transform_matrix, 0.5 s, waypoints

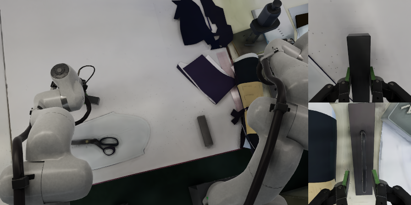R 501 -723 82, -1 1 -100, -6 -100 -1, 46. L 600 229 58, 0 1 -100, 92 -40 -1, 37. Camera 161 -23 1267, 27 -6 -96, -23 -97 0
right matrix: 0.998 -0.057 -0.014 0.501 -0.057 -0.998 0.008 -0.723 -0.014 -0.007 -1.000 0.082; gripper: 0.046
left matrix: 0.401 0.916 -0.004 0.600 0.916 -0.401 0.011 0.229 0.009 -0.008 -1.000 0.058; gripper: 0.037

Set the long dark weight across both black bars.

right matrix: 0.998 -0.056 0.001 0.505 -0.056 -0.998 -0.001 -0.730 0.001 0.001 -1.000 0.051; gripper: 0.040
left matrix: 0.742 0.670 -0.004 0.493 0.670 -0.742 0.002 0.095 -0.002 -0.004 -1.000 0.074; gripper: 0.000
